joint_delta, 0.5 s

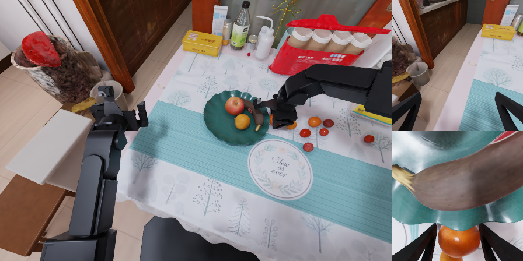R joints -63 36 96 -59 -44 47 43, 578 -276 18, 0 0 -100, 99 -11 0, 56. L joints -4 -6 1 106 6 0 -32, 559 235 140, 94 0 -34, 0 -100 0, 99. Torso joints 49. Base. Camera 217 23 568, 50 0 -87, 0 -100 0

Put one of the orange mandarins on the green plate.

R500500500502500500500486 L500500500500500500500499 B500500500
